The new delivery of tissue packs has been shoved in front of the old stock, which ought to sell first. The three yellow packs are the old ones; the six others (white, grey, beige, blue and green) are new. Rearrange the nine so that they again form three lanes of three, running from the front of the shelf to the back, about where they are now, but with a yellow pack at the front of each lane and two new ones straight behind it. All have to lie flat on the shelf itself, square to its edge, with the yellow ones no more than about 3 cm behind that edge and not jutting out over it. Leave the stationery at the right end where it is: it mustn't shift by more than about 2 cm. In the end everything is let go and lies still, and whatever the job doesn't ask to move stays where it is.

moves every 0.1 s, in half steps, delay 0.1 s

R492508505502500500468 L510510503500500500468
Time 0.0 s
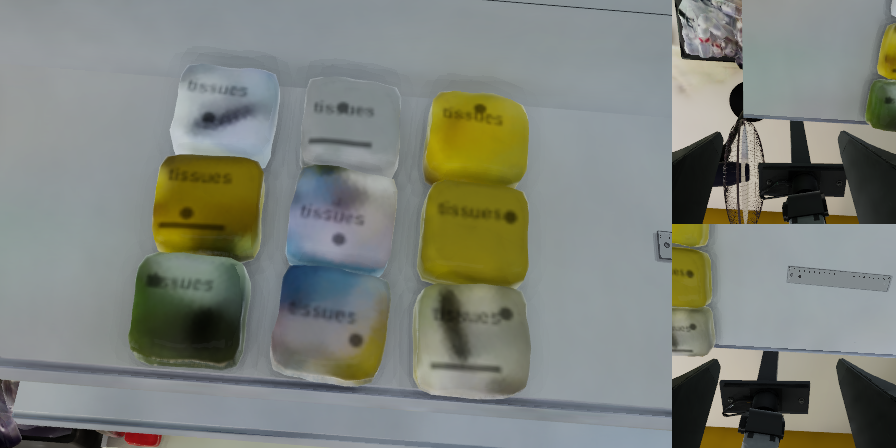C567 R592601315498590544600501501087 L415600319500588548600501499087

R483518512504500500468 L523518504502500500468
R470530523510504499482 L543534507502500500481
R457534527516506500500 L555538504506498499500
R458530521516508500500 L555536502506496499500
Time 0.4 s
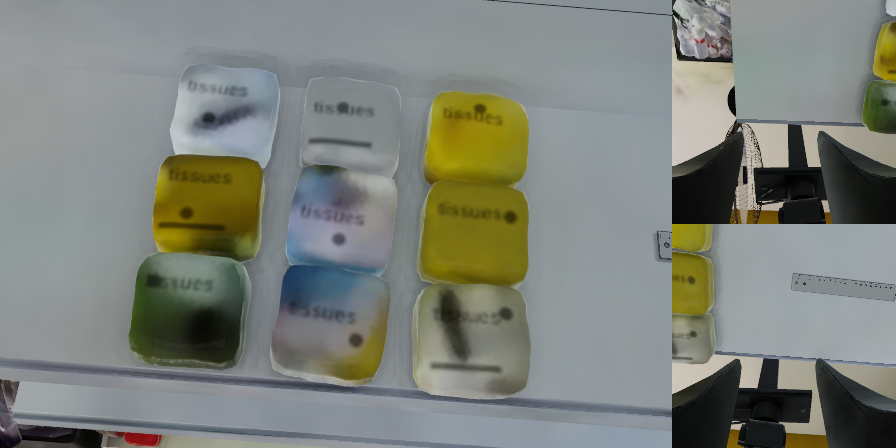C567 R588608319497589546600501504055 L421606321502588547600500496055

R458534521516512500500 L552538500506494499500
R457538525518512500500 L555542504506494499500
R455540525516514500500 L557544504506494499500
R457540525516514500500 L557544506506492499500
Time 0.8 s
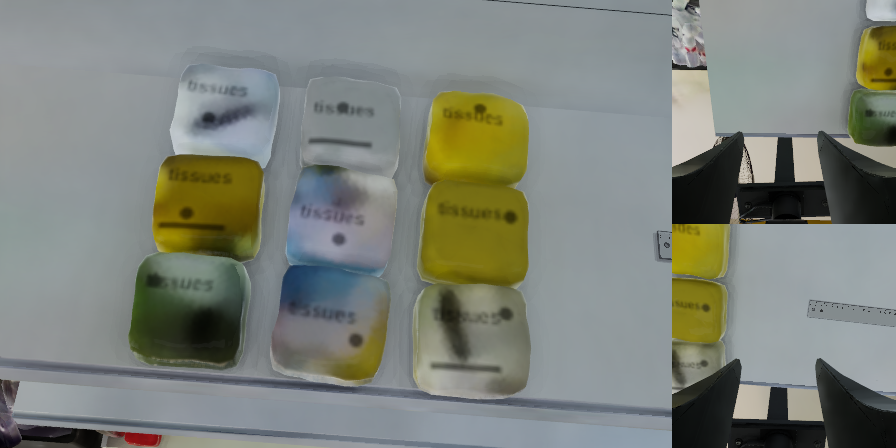C567 R581615323498585552600501503055 L430613322503587549600500494055

R457540529518514500500 L555546506506492501500
R459538527516514500500 L553544506506492501500
R461538527516514500500 L553544506506492501500
R459538531518516500500 L553544508506492499500
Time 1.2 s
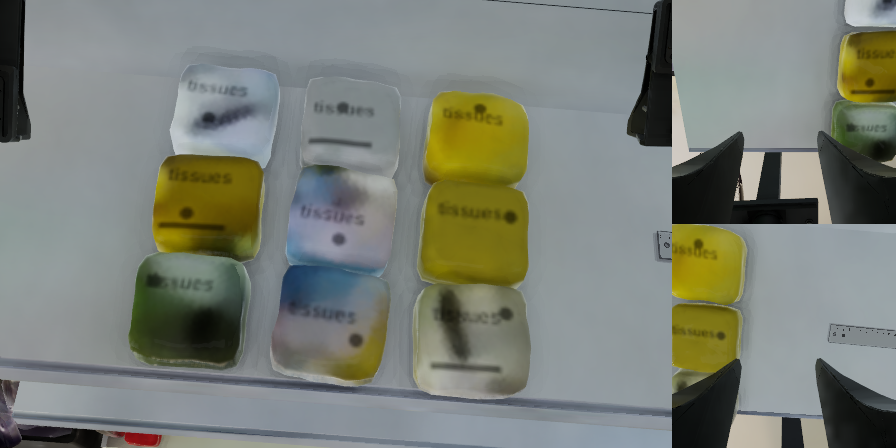C567 R572625330499580560600500502055 L443624324503586550600500493055

R461540531518514500500 L553544508506492499500
R461542531516514500500 L553550508504492500500
R461548533516514498500 L555556510504492502500
R459552533514514498500 L553558510502492502500
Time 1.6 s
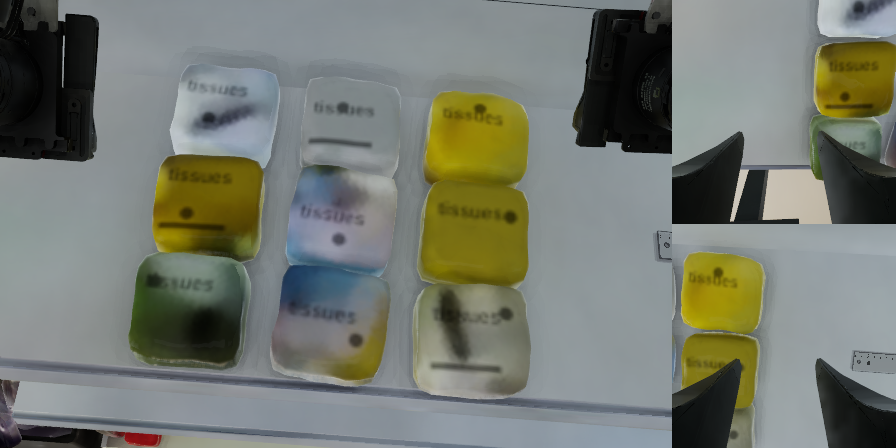C567 R563632336500573568600500500055 L453631326504584554600499493055

R459556531512514499500 L553558510502492502500
R461554533514514498500 L554558514502492502500
R461552533514514498500 L554558512502494502500
R467548528512514499500 L547554511502494502500
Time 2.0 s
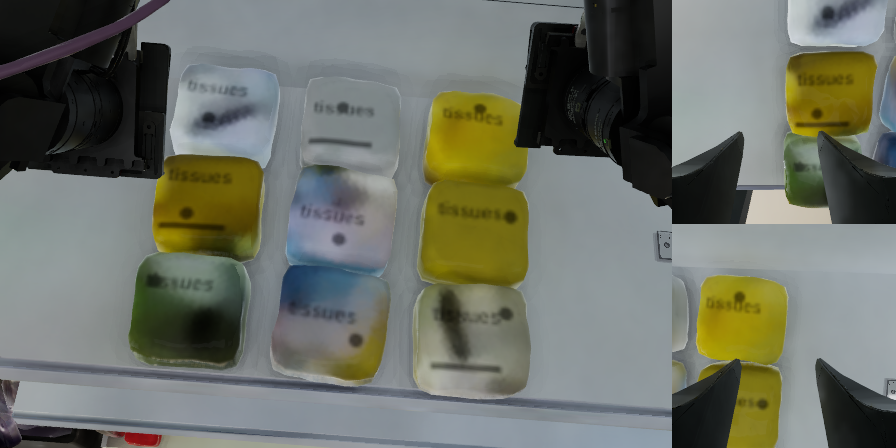C567 R556640341502569573600500498055 L463640327505584555600499493055

R473540525510514499500 L537544508502494502500
R480530520510512499500 L529536509502494502500
R484524518510510499500 L523530507502494502500
R487520513508510499500 L519526506502496502500
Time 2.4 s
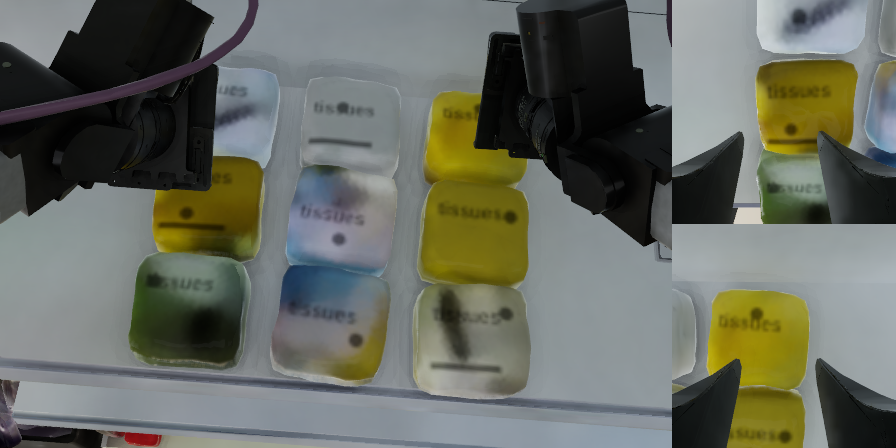C567 R550648345504564576600499495055 L471647329505583555600499493055

R489518511506510499500 L515522504
R491514511506508501500 L513520505
R491512511506508501500 L511518505
R491512509506506501500 L511518505
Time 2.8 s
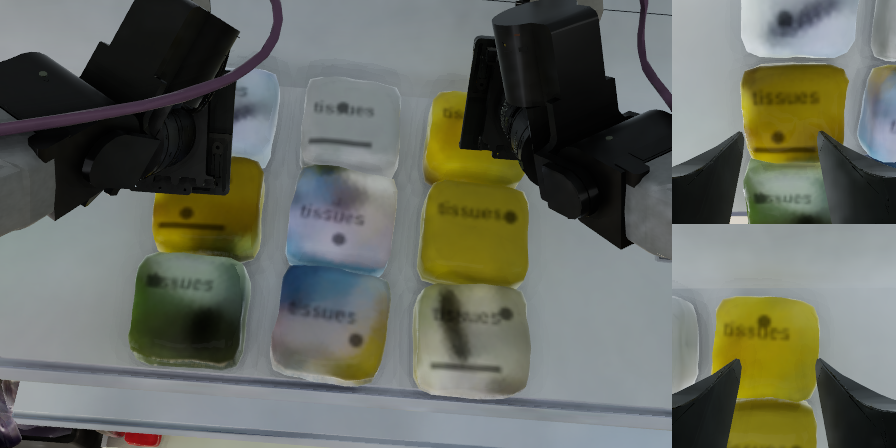C567 R549650346506563577600499494055 L473649329504583555600499494055

R489512509506506501500 L511516505502496504500
R491512507504506500500 L511516505
R494508505504506500500 L506512503
R496502504504506502500 L502506504
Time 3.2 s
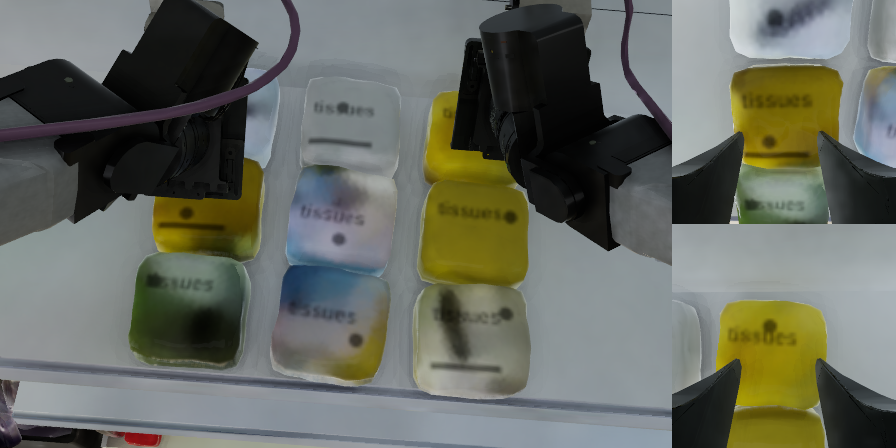C567 R547652347506562578600498494055 L475652329504583555600500494055

R498498504504506502500 L500504504
R498498504504506502500 L498504504
R498498504504506502500 L498504504
R498498504504506502500 L498504504
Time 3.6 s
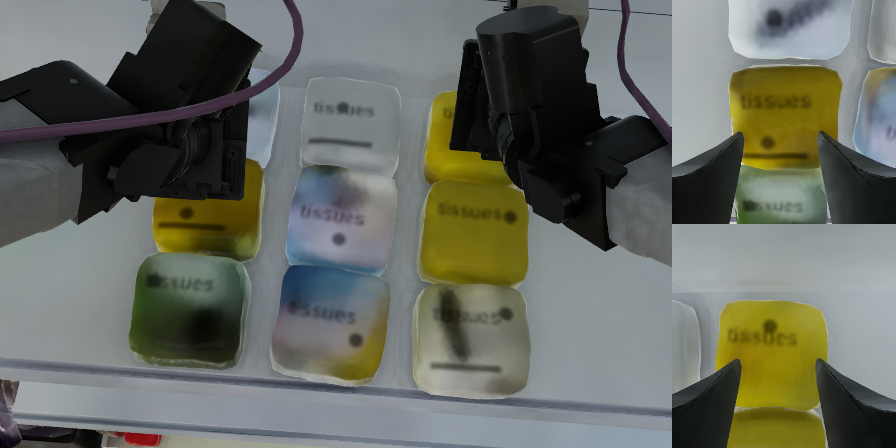C567 R547652348507562579600498493055 L475652329503583556600500494055

L498504502
hold
hold
hold
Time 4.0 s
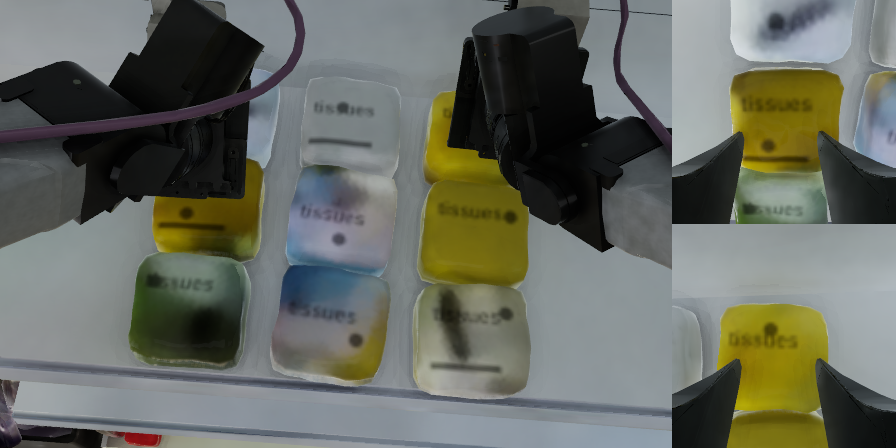C567 R547652348508560579600499491055 L475652330502583556600501495055

hold
R494520501 L506522497
R488540503 L509542493498502498500
R491560493 L502560486
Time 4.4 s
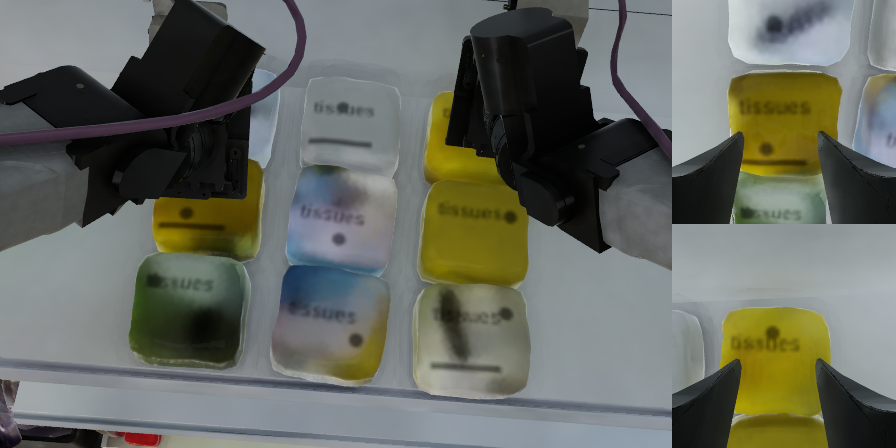C567 R546654349508559580600500491055 L476655330503582557600500495055

R498568486 L496566478
R506556479 L491556475
R509548477 L486548469
R522546477494498497500 L476540468492502503500
